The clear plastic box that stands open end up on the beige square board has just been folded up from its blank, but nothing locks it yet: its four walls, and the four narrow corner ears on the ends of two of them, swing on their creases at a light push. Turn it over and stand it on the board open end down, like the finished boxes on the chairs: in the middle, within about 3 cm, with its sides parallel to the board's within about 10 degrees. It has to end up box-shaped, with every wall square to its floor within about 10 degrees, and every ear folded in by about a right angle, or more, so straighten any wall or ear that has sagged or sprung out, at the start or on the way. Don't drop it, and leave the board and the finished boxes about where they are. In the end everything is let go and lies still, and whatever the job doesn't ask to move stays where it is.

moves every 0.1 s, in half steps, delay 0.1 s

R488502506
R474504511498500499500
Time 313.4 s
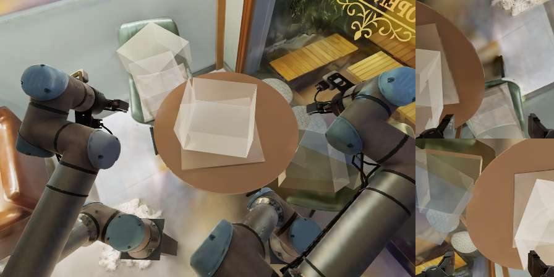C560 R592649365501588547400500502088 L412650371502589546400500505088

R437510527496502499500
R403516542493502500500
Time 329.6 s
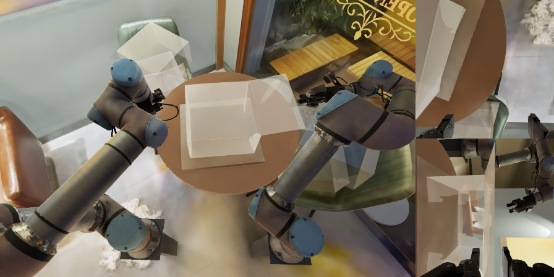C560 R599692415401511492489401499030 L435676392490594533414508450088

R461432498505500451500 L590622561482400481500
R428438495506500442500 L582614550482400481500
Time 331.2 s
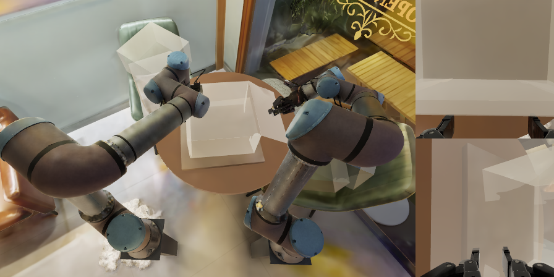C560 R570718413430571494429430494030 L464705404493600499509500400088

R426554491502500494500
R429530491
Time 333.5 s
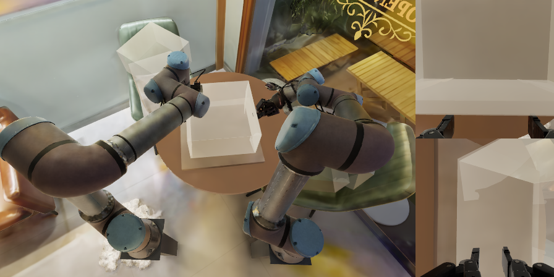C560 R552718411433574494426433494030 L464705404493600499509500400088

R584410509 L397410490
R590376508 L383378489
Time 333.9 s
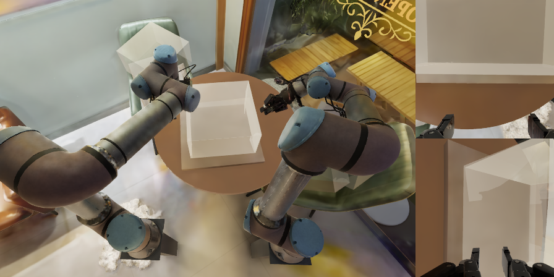C560 R561709412433574494426433494030 L452696403493600499509499400088

R549354502 L412352491
R534368501 L428364493
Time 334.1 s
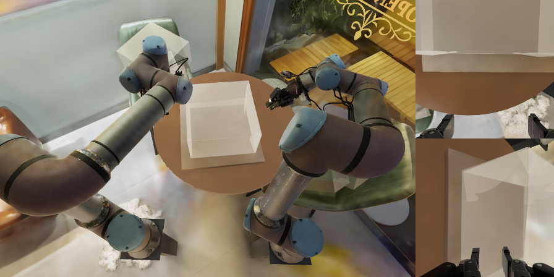C560 R565700413433574494426433494030 L445687403493600499509499400088

R523398500 L448394493
R516422499 L464420495
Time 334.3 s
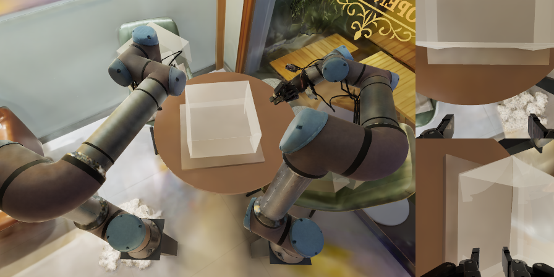C560 R568692413433574494426433494030 L441678403493600499509499400088

R510450500 L477448497
R506470499 L487468498
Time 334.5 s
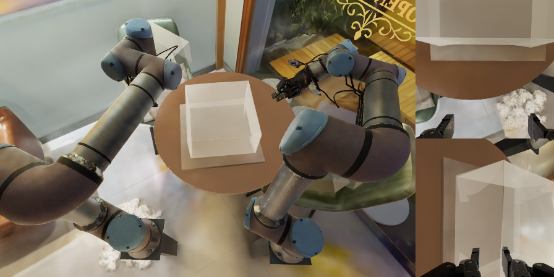C560 R569687413433574494426433494030 L438673402493600499509499400088

R504484501 L493482500
R503492500 L497490500
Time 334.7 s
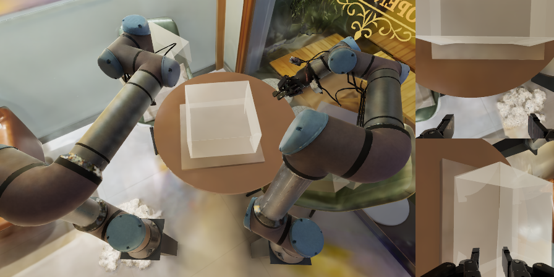C560 R569684413433574494426433494030 L437671402493600499509499400088

R503496500 L498494499
L500496500
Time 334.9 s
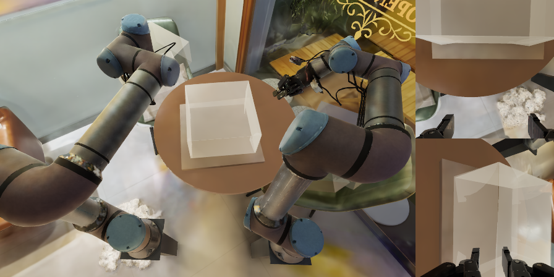C560 R569684413433574494426433494030 L437671402493600499509499400088

hold
hold
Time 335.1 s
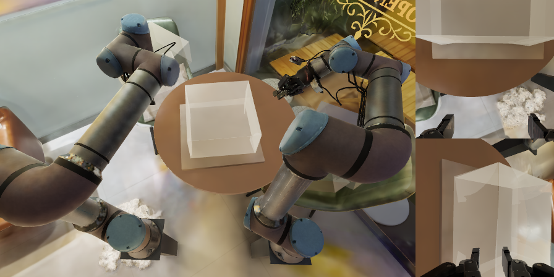C560 R569684413433574494426433494030 L437670402493600499509499400088

hold
hold
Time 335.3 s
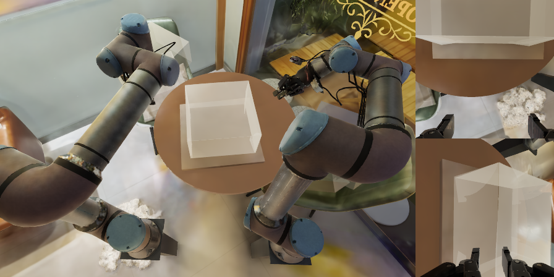C560 R569684413433574494426433494030 L437670402493600499509500400088

hold
hold
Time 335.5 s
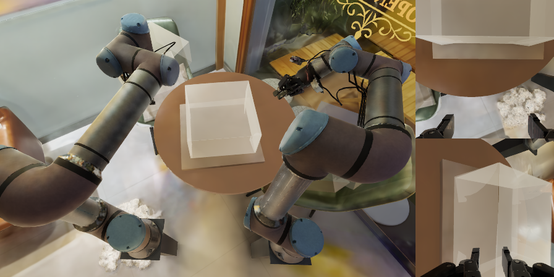C560 R569684413433574494426433494030 L437670402493600499509500400088

hold
hold
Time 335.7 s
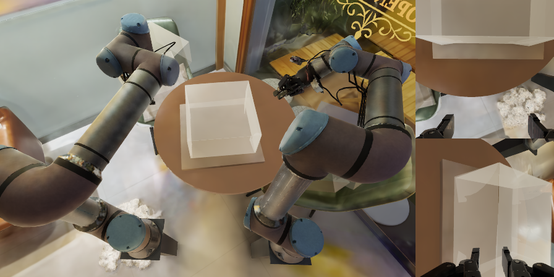C560 R569684413433574494426433494030 L437670402493600499509500400088

hold
hold
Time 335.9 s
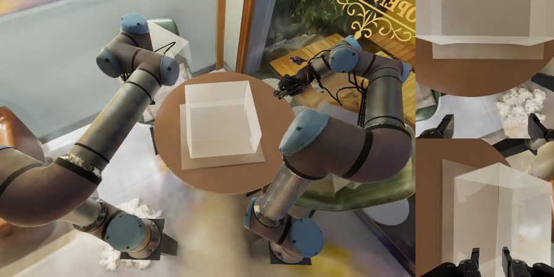C560 R569684413433574494426433494030 L437670402493600499509500400088

hold
hold
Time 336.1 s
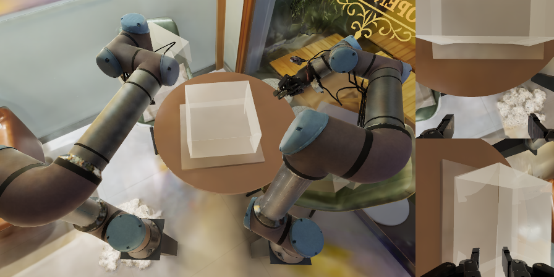C560 R569684413433574494426433494030 L437670402493600499509500400088

hold
hold
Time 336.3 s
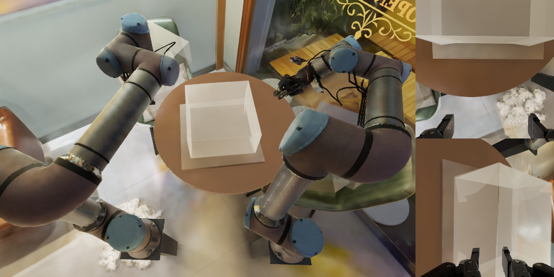C560 R569684413433574494426433494030 L437670402493600499509500400088

done
